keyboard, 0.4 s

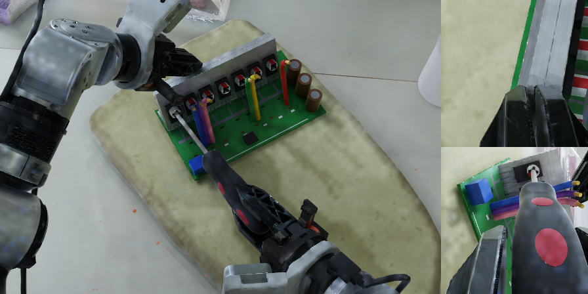R 23 541 178, -62 29 73, 8 -90 43, 26. L -34 565 359, 63 69 37, 65 -20 -73, 0. Camera 682, 0 92 40, 100 0 0

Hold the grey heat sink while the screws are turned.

R> d30 r10 s15 k9 q1 j13 x11
